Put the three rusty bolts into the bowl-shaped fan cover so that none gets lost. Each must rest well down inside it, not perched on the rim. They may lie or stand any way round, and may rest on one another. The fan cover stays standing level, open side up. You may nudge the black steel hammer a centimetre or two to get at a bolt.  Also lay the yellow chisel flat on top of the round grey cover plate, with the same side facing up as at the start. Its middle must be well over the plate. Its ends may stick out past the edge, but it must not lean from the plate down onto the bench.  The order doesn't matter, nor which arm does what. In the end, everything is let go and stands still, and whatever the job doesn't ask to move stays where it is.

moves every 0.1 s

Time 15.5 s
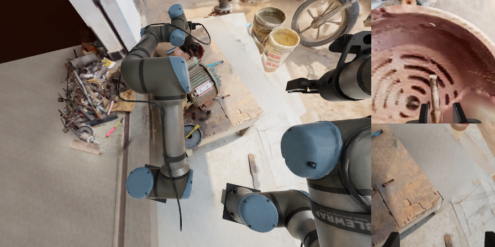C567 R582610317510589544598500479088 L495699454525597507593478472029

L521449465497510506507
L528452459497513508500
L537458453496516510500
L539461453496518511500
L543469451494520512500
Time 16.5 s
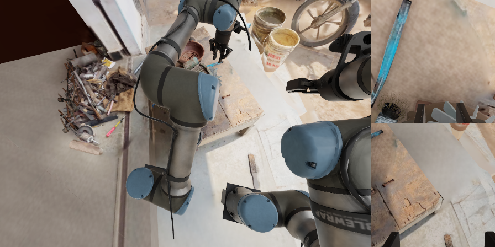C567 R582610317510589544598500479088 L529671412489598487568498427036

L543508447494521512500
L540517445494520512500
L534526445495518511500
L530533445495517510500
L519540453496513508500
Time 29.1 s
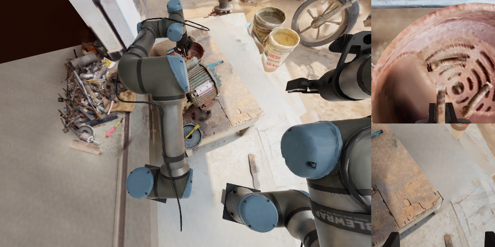C567 R582610317510589544598500479088 L483698452508600502589491545012

L507529504
L505522502
L502511500
L501506500
hold
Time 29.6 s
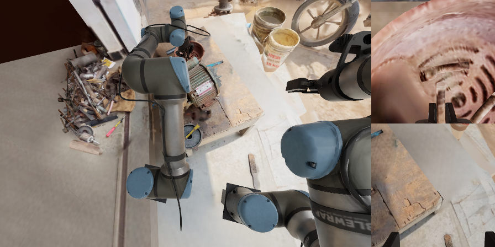C567 R582610317510589544598500479088 L484705453508600503589491545012

hold
hold
hold
L501500500500500500516
L501500500500500500516
L500491500500500500516
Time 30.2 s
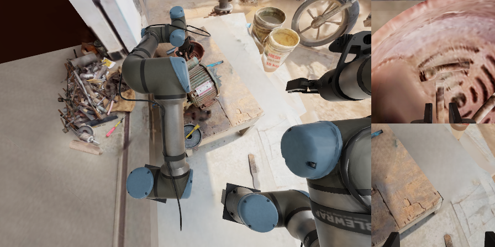C567 R582610317510589544598500479088 L484705453509600502589491545024

L499483500500500500508
L498465499500500500540
L497451500501500500540
L496443499501500500540
L496444499500500500540
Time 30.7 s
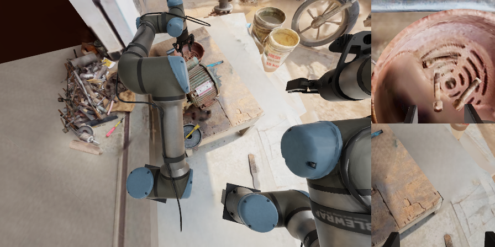C567 R582610317510589544598500479088 L483688452509600502589491545059

L497456499500500500535
L497466500500500500523
L498483500501500500511
L499490501
L500497500
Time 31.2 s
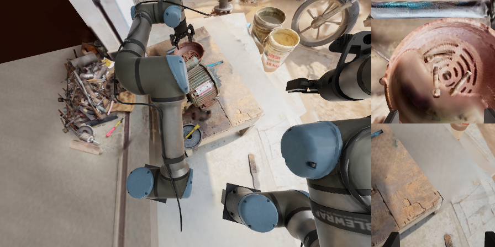C567 R582610317510589544598500479088 L483678452509600502589491545088

L500497500
L500497500
L500497500
L500498500
hold
hold
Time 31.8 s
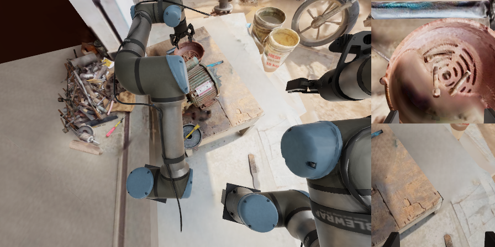C567 R582610317510589544598500479088 L483678452509600503589491545088

hold
hold
hold
hold
hold
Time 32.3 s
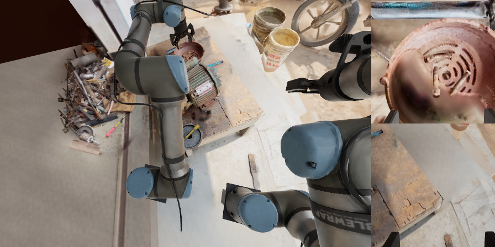C567 R582610317510589544598500479088 L483678452509600503589491545088

hold
hold
hold
hold
hold
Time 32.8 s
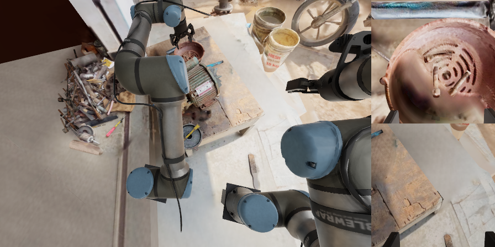C567 R582610317510589544598500479088 L483678452509600503589491545088

done
